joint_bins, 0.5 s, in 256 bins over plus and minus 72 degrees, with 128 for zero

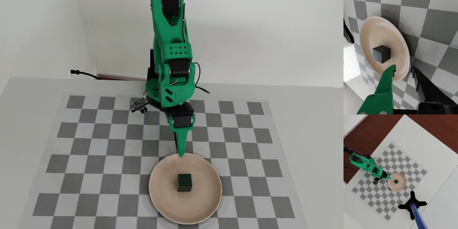R joints -10 -51 76 35 1, 166 30 39, 51 10 -86, -84 -15 -52, 22. Camera 415 -10 469, -61 4 -79, -3 100 7

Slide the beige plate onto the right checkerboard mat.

128 150 127 106 128 46
